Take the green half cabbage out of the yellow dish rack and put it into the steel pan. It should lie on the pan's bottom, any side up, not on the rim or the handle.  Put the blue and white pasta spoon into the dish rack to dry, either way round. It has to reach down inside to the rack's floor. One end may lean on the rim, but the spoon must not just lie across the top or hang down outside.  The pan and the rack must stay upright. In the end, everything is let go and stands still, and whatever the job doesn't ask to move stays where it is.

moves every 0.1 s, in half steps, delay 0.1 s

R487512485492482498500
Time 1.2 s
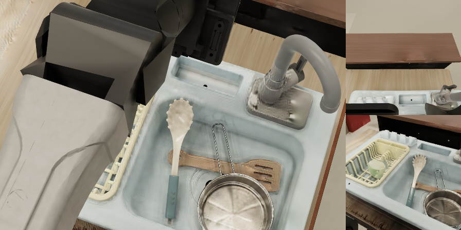C571 R502634327524568569594500467074

R475524471484466497500
R455542451472442497496
R436562431460424498500
R427582415449412498500
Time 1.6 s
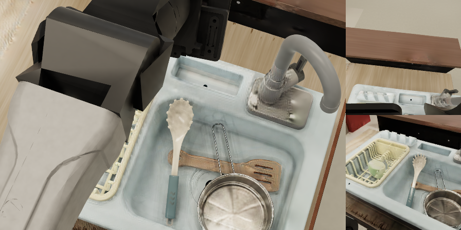C571 R498634325514570570599494486068

R421592403443406499500
R418596397441404499494
R414600394439404500494
R416604394439404500500
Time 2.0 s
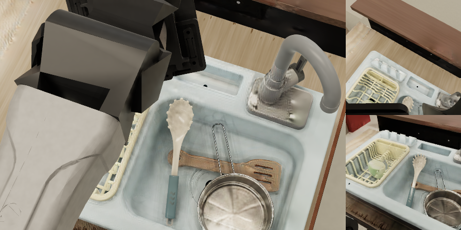C571 R490641316495581558597489523063

R420604397439404500500
R442602418447422500500
R462596434455440500500
R477570451467462502500
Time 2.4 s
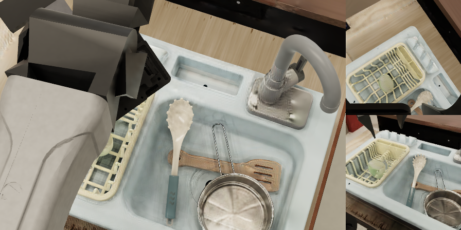C571 R480653306480592532576494564063

R483548462477478504500
R486534469480486506500
R486532469480492506500
R486532469480494506500
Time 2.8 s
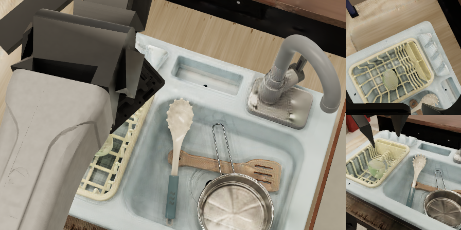C571 R480655305479593529571494570063

R486534469480494508500
R485530471482496507500
R488518479487496506500
R494506491495498503500
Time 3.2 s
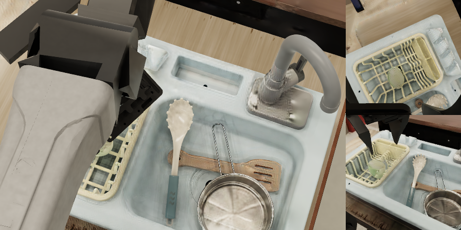C571 R478659301476595521570502571063

hold
hold
hold
hold
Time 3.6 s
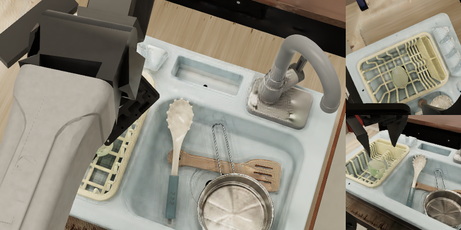C571 R477660300475595520569503572063

R488512508500494500500
R475524515500486500500
R465542522500476500500
R463550532504472499500
R475550534509480498500
R485544536513490498500
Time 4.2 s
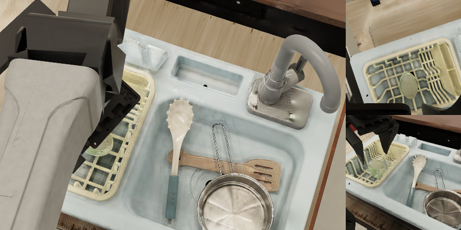C571 R471667300472595510559508581063

R496542534515496499500
R502542533515500499500
R502544531513500498500
R502546531513500498500
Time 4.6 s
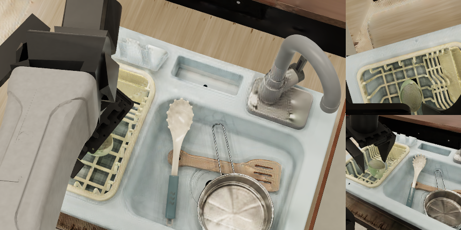C571 R470674300472595511558508581063

R502542531513500498500
R501540527513500498500
R503524529513500498500
R502510531513500498500
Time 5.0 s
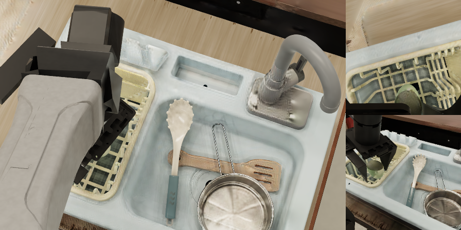C571 R470681300472595511558508581063

R502500531513500498500
R501498527511500498500
R502498523511500498500
R502498523508500500500
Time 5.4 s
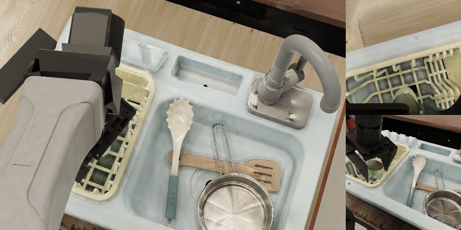C571 R470682301472595513557506582063

R501498518508500500500
R502500513
R500498508
hold
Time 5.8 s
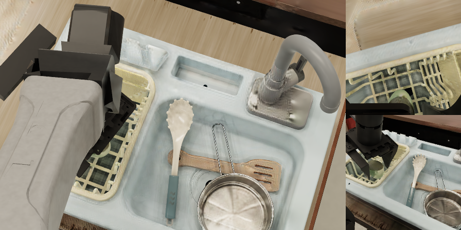C571 R470682304472595516557503582063

hold
hold
hold
R500500498498500500461
R500500498498500500461
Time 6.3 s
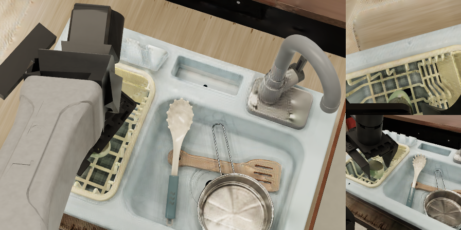C571 R470682304472595516557503582056

R500500498498500500475
R500500498500500500489
R500500498500500500489
R500500498500500500489
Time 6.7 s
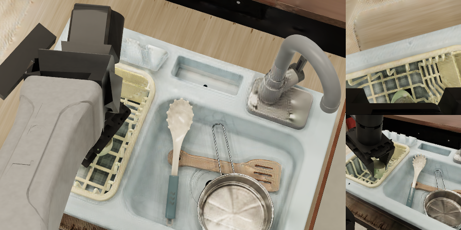C571 R470682304472595516557503582036

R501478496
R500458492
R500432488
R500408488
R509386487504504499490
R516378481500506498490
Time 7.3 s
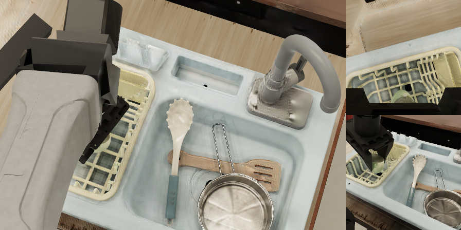C571 R470672304472594517557502582036

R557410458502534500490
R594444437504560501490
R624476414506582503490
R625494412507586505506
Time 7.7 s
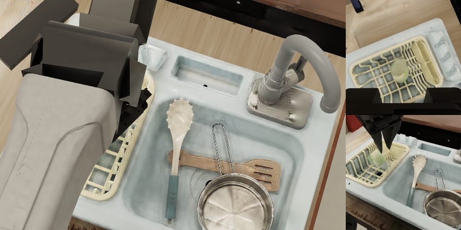C571 R481660302477593528572497569022

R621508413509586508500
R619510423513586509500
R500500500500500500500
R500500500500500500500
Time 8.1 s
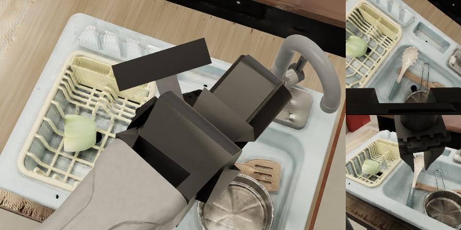C571 R505661288493592538597497526023

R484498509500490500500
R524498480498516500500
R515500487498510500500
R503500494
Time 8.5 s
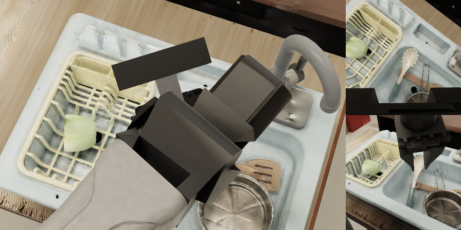C571 R502661290490592539595498531023

R503500494
R482500501496510501507
R462502509493516503507
R424504522489530504515
R403506528489544504511
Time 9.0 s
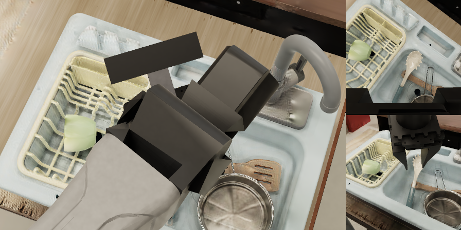C571 R496662292488593536595501530036

R392508532487556504518
R394508535489568504510
R414516534492566500510
R430524533494560501500
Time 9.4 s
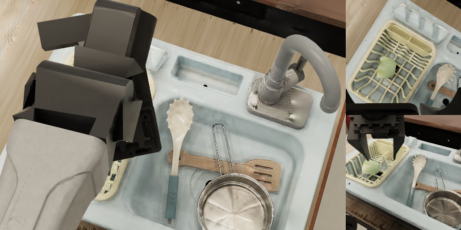C571 R475663297489595530598506517054

R456530530498548498500
R468532528501536496500
R486524520503524496500
R499516516503518496500
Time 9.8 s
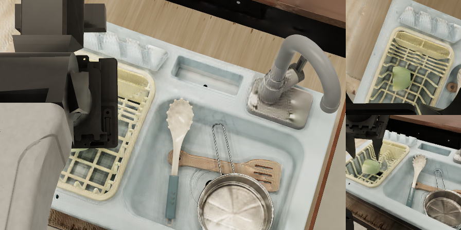C571 R467667301493596529600507502058

R506508509505514497500
R507506505503510496500
R507508503501508496500
R507506503501508496500
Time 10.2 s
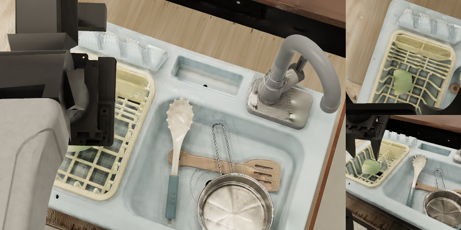C571 R467667302494595530600507499058

R506506501501506496500
R504504501
hold
hold
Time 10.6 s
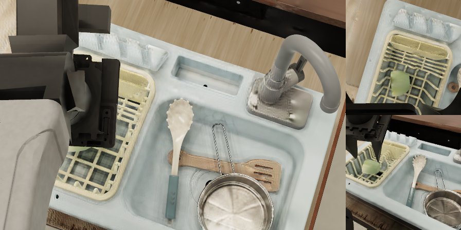C571 R468668302496595530600505496058

hold
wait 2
R497488504513490507500
R496476509526484511500
R496484511528482512500
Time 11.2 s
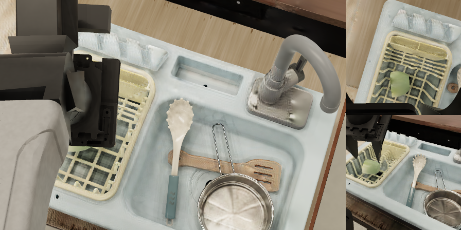C571 R469668302496595532600505497058

R493490515526482511500
R488508518519484510500
R489522516513486509500
R491526517509490508500
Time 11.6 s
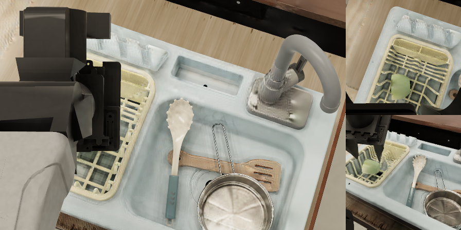C571 R468670303492591540600508502058

R493526517509492506500
R494530519509492506500
R495534517507492505500
R495534517505492505500
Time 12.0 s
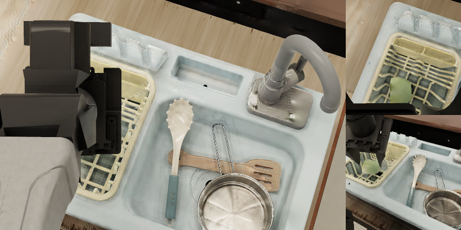C571 R468675304491591541600508503058

R494532519505494505500
R494530519507494505500
R495528517507494505500
R495516515507494505500
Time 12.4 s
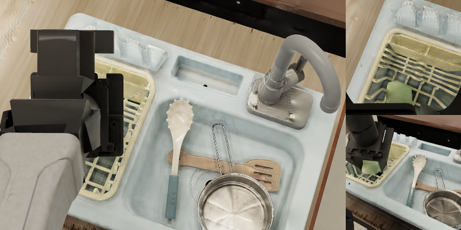C571 R468682305491591540600508503058

R495504513507494505500
R495496513507494505500
R494496509505494505500
R495498503503494505500
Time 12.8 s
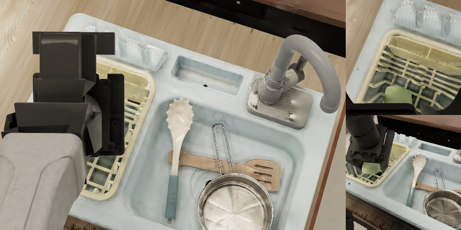C571 R468682306491590542600508503058

R494498501501494506500
R496498501501494504500
R496498499
hold
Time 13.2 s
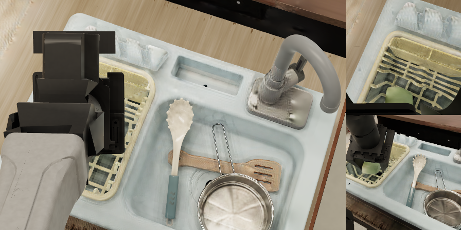C571 R468682307488590543599510505058

hold
hold
hold
hold
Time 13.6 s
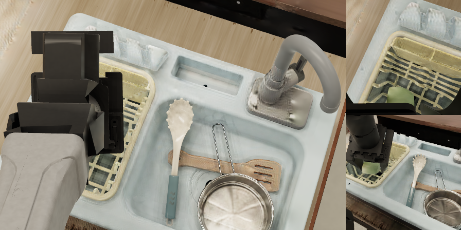C571 R467682307487590543599511507058

R502500500500500500466
R502500500500500500466
R500500500500500500480
R500500500500500500489
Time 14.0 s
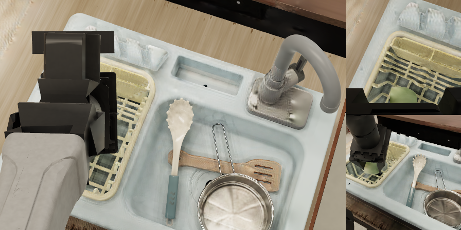C571 R467682307488590543599511506037

R500500500500500500489
R500500500500500500489
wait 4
R499478496
R500454492
R500426490
R500400492
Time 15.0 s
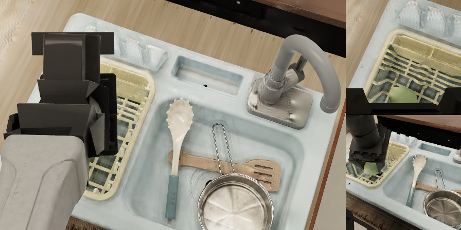C571 R467680305487590542599511506037

R518382489504498499490
R537380477
R577418448501492496490
R603456428501486496490
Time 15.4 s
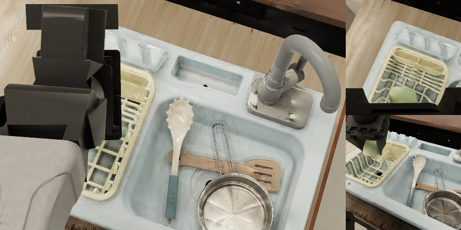C571 R474662307489587549599509505037

R619486411501478494490
R614496414503470494490
R606496423507460495490
R605494432511456496490
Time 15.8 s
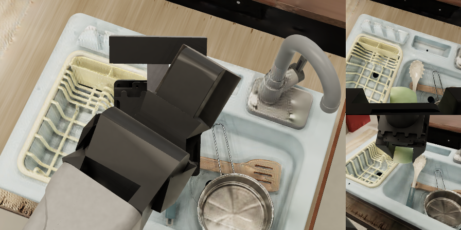C571 R495661295493586550600506503037

R602500446511458496490
R600504456513460494490
R573510469511466494490
R552510482509472494490
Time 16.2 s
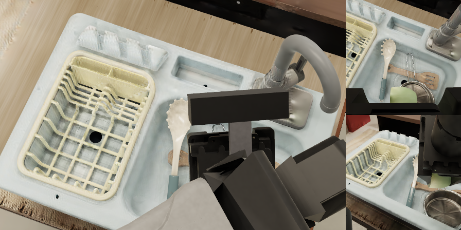C571 R515665283487585552599506514037

R525500495507480495490
R514490503505486497490
R507484505504492499490
R505484505
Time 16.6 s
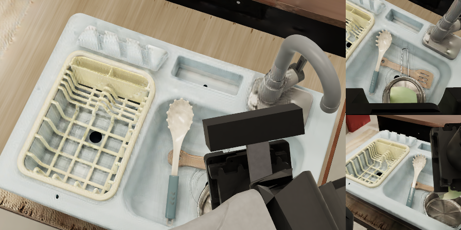C571 R518667282485584553597503522037

R504486503
R504486503
R504488503
R500494500
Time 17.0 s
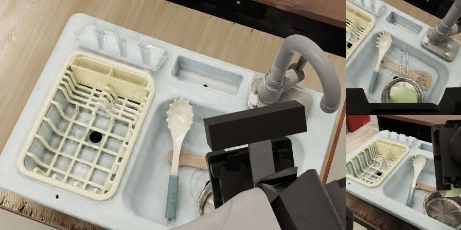C571 R519665282485583554597503523037

hold
hold
hold
hold
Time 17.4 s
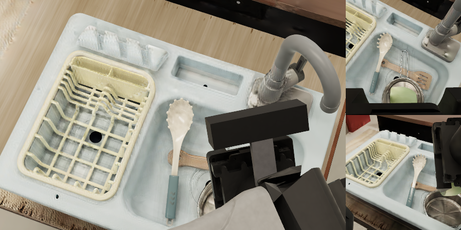C571 R518665282484583553597504523037

hold
R504518499
R507538497
R507556497
R505570497
R504570499
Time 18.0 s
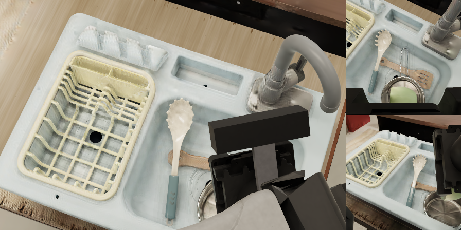C571 R518670281482583553597507522037

R510566502502498492490
R514558503502498490490
R514554503502500490490
R512540502502500492490
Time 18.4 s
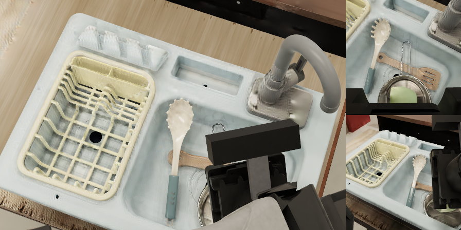C571 R518678281482583553597507523037

R510526502502500492490
R508516502501500494490
R504514501
R500514498
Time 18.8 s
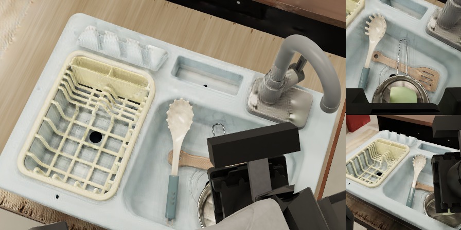C571 R519680281483583553597505523037

R500514498
R498512498
R500508500
R502504500
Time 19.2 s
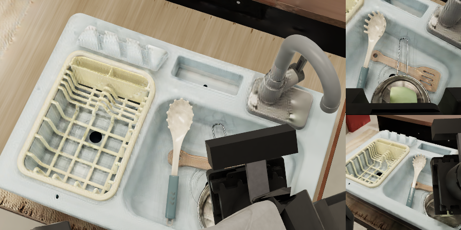C571 R519682281484583553597504523037

hold
hold
hold
R496502497
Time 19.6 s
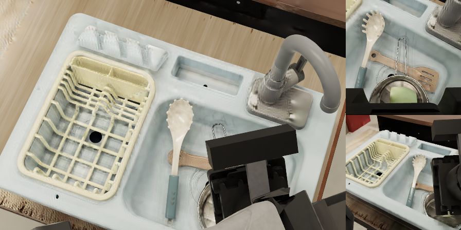C571 R519682281485583554597503523037

R496502497
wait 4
R498500500500500500522
R498500500500500500522
R500500500500500500518
hold
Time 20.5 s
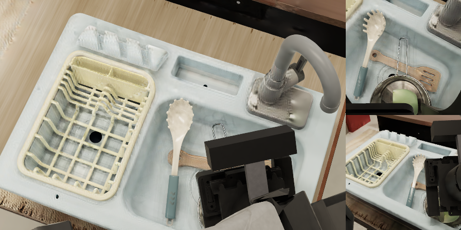C571 R519682281484583553597504523059

hold
hold
hold
R500476498
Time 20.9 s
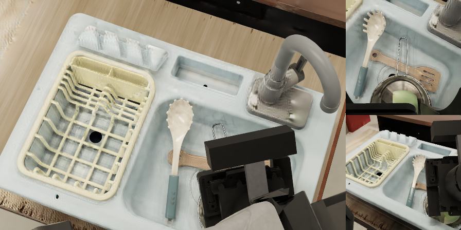C571 R519682281484583553597504523058

R500452498
R498418498
R504388501
R475396514481512492490
R439424523458524494490
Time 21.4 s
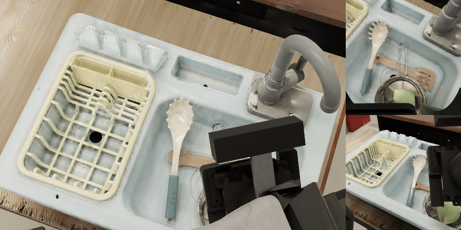C571 R521671282487584553598501522049

R396464531433540499486
R391484528419558499490
R422492512424566492489
R453490503436568486500
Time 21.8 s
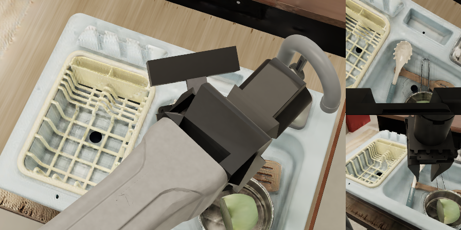C571 R503669290487595528598508519031

R486488489458558486500
R501484484476542487505
R507482485490528490500
R507482493495516493500
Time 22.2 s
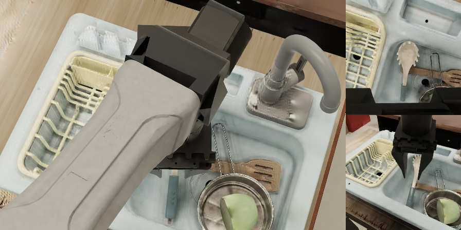C571 R498670290495599509600505497028

R507482497497512493500
R504482499499508496500
R504484501499506496500
R504490501
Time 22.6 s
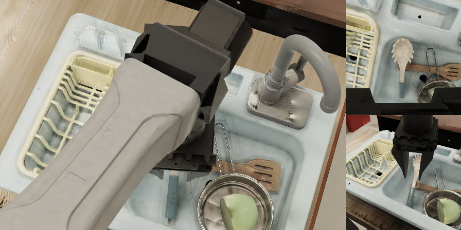C571 R499669290498600507600503491029

R502494500
hold
hold
hold
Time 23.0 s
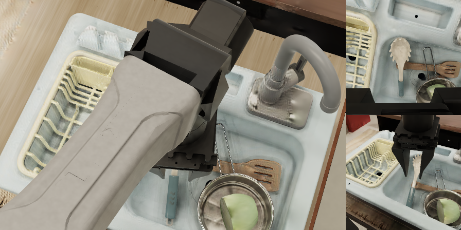C571 R500668289498600506600502490029

hold
R497518506504498501500
R492536509506500501500
R492556509
R491572506
R494576509
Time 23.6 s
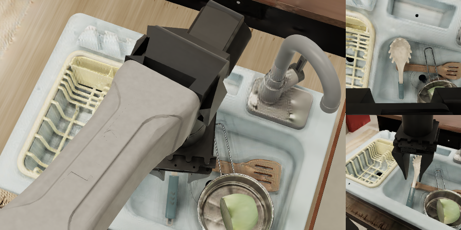C571 R499673289498600506599502490029

R497576514506498501500
R499574516506498501500
R497570514
R497552514506498501500
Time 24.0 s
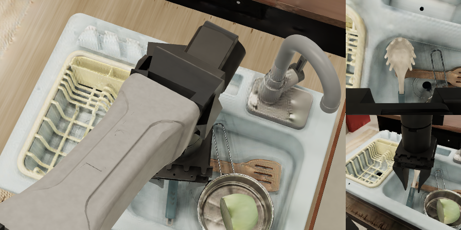C571 R499681289498600506599502490029

R496536511
R494526509
R493524505
R490524500
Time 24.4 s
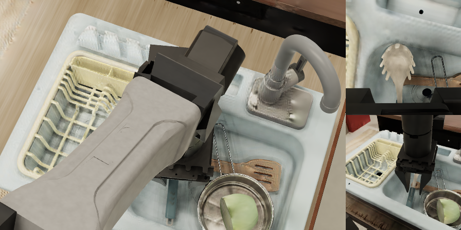C571 R500683291500600509599501490029

R488522498
R491518496
R494512501
R497506504
